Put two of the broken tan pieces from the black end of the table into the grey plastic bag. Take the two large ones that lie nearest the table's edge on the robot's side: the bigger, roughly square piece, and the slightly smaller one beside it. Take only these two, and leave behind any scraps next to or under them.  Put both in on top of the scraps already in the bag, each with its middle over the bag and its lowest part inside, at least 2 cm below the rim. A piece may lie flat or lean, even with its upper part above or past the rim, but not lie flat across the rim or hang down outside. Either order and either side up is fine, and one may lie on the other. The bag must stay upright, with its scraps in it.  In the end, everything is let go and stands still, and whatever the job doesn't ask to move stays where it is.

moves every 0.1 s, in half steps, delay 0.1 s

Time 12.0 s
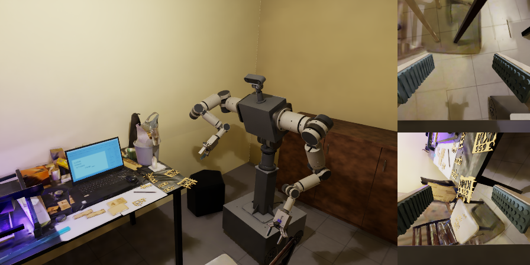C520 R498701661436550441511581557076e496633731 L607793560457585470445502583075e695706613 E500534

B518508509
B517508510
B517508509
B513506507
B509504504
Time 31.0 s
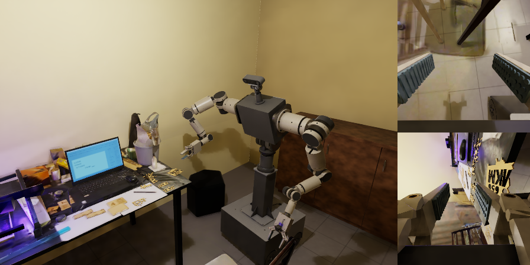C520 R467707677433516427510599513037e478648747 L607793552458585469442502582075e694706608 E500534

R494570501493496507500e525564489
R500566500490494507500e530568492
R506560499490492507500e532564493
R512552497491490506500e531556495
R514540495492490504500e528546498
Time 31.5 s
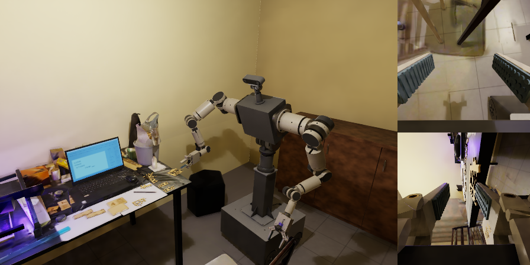C520 R466725677437505422502600504037e485664745 L607793552458585469442502582075e694706608 E500534

R512528497493494503500e523536499
R510516497496496502500e516522499
R504506498e506508499
hold
hold
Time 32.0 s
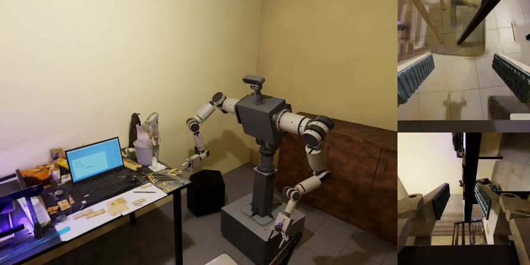C520 R468730676441500419500600500037e489671745 L607793552458585469442502582075e694706608 E500534

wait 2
R494500491498500499494
R487500481498500499494
R484500478
R487500481
R487500481
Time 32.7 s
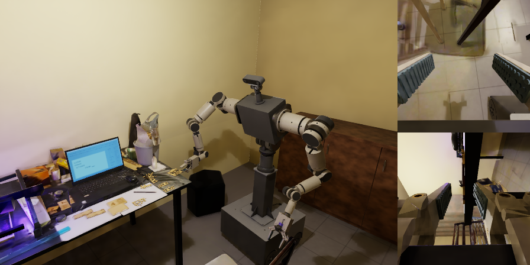C520 R465730672441500419500600500032e489671743 L607793552458585469442502582075e694706608 E500534

R485500479
R486498478
R487498481
R493500490500500500468
R500500497500500500468
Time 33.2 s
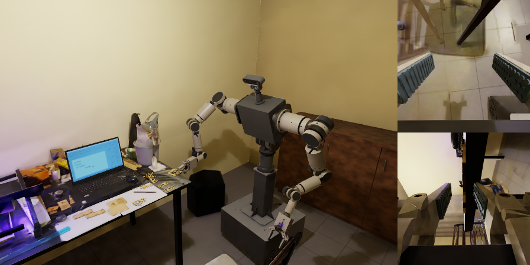C520 R462730667441500419500600500026e490670742 L607793552458585469442502582075e694706608 E500534

R500500500500500500481
hold
hold
hold
hold
R498478499501502498500
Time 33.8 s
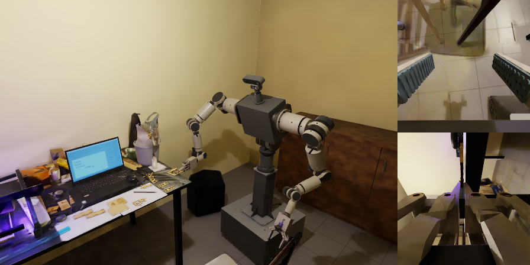C520 R462730667441500419500600500001e489668741 L607793552458585469442502582075e694706608 E500534

R500454497505502496500
R496430495509506494500
R494414491511512491500
R491406489511516488498
R490400490511518488500
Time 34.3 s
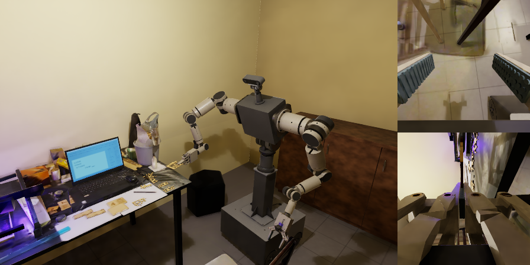C520 R461713666435510425507599508000e482650740 L607793552458585469442502582075e694706608 E500534

R490398493513518489500
R492398494512520487500
R491398499511522485500
R489398502511522485500
R487400508511522485500
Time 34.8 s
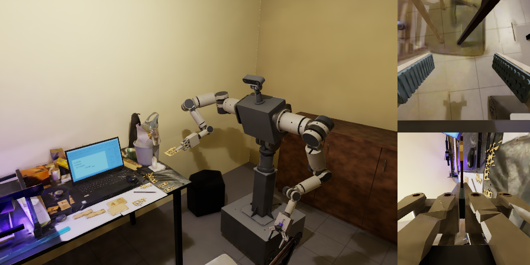C520 R458686665424529442523596517000e479622740 L607793552458585469442502582075e694706608 E500534

R486400512509522484500
R484400523507522483500
R482402529506522485500
R477408535506520485500
R472412542505520486498e527418552
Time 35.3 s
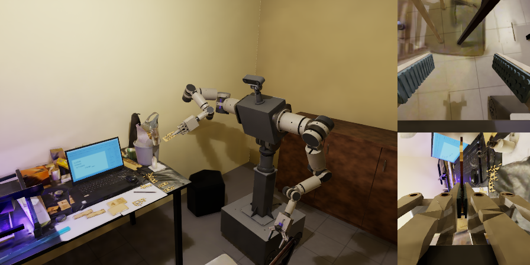C520 R453660672420546463542589520001e483596748 L607793552458585469442502582075e694706608 E500534

R465418549504518488500e531424557
R460420552504516488500
R455426556502516487500
R450434555502514487500
R443438555501512488500e532456555
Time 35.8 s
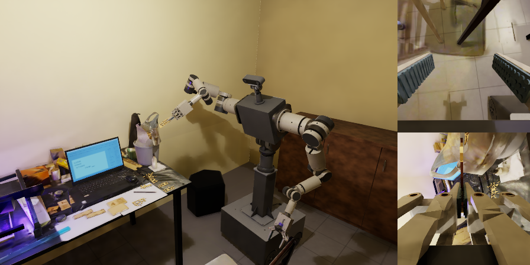C520 R442639687422559479557581516002e488581764 L607793552458585469442502582075e694706608 E500534

R439440554500510490498e536458549
R431438554501510491500
R432444547501510491500
R429448540501510491500
R425448535500508490500e515486486
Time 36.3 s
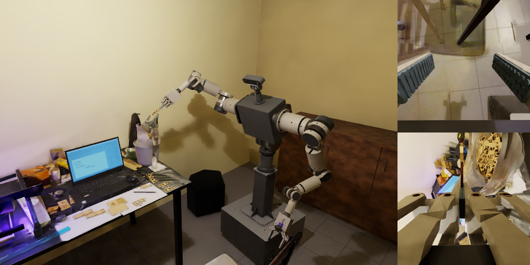C520 R424623701427567488566574511000e493575773 L607793552458585469442502582075e694706608 E500534

R430452526500506490500e517484470
R433454521500506493500
R465478507
R497498498
hold
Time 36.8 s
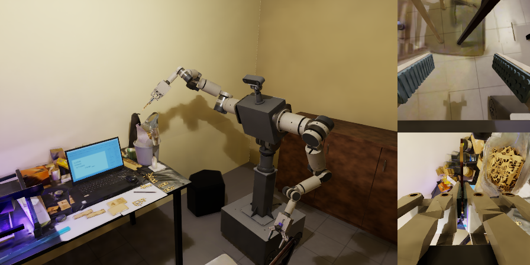C520 R409614706431572491571570508002e494574767 L607793553458585469442502582075e694706608 E500534

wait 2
R496512502502500497498e499504492
R486546502504502488498e490514480
R478584504505502479498e480526466
R474610506506500475498e475536460
R473620507504500474498e473544456
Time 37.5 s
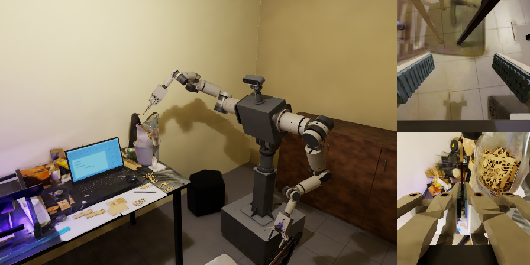C520 R405628708440580494579560510002e491578762 L606793553458585469442502582075e693706608 E500534

R475618507503500475498e474548454
R479604505501498481498e478546459
R485580504501498486498e484536471
R491546506501500491498e490526480
R498518499e497508493
